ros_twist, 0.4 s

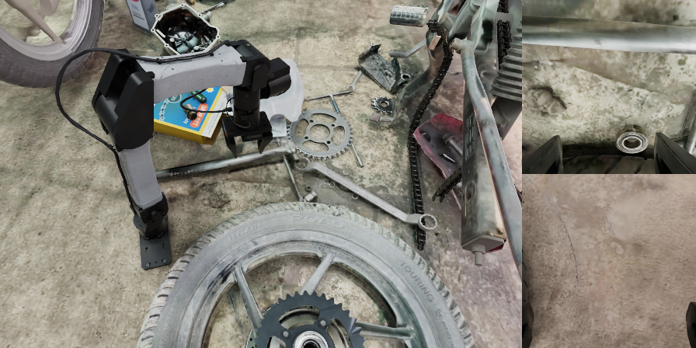R 273 -449 309, 49 -2 -87, -2 -100 1, 98. L 264 494 120, -7 -14 -99, 100 1 -7, 61. Camera 184 6 779, 12 53 -84, 97 -24 -1

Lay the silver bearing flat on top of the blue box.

right_twist: {linear: {x: 0.000, y: 0.000, z: 0.000}, angular: {x: 0.00, y: 0.00, z: 0.00}}
right_gripper: {position: 0.098}
left_twist: {linear: {x: 0.028, y: -0.103, z: -0.028}, angular: {x: -0.22, y: -0.13, z: -0.17}}
left_gripper: {position: 0.061}
